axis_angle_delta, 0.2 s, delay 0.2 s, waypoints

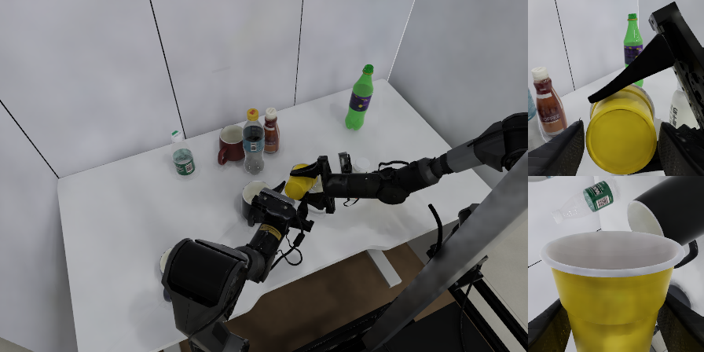R 264 9 183, 60 72 -35, -50 -1 -86, 59. L 241 35 198, 65 -75 -14, -76 -65 -8, 53. Camera -176 293 921, 54 -24 -81, -40 -92 0

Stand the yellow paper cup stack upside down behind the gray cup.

right position: 0.0 0.0 0.0; rotation: 0.92 0.24 0.32 0.5; gripper: 5.7
left position: 0.0 0.0 0.1; rotation: -0.53 -0.82 -0.21 0.8; gripper: 4.6
